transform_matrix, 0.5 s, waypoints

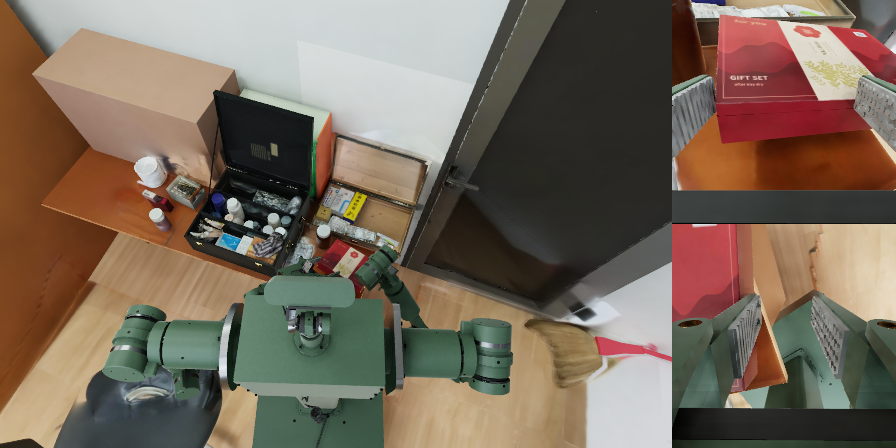R 311 -189 73, 11 0 -99, -56 -83 -6, 37. L 368 -24 83, 52 -65 -55, -65 -72 23, 85. Camera -178 -44 1395, 48 0 -88, 3 -100 2
right matrix: 0.823 -0.556 0.114 0.311 -0.560 -0.829 0.000 -0.189 0.094 -0.063 -0.994 0.073; gripper: 0.037
left matrix: 0.548 -0.653 0.523 0.368 -0.242 -0.722 -0.648 -0.024 0.801 0.228 -0.554 0.083; gripper: 0.085

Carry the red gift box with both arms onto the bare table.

right matrix: 0.825 -0.554 0.113 0.294 -0.558 -0.830 0.005 -0.161 0.091 -0.068 -0.994 0.032; gripper: 0.040
left matrix: 0.552 -0.655 0.516 0.348 -0.240 -0.718 -0.654 0.001 0.798 0.237 -0.553 0.041
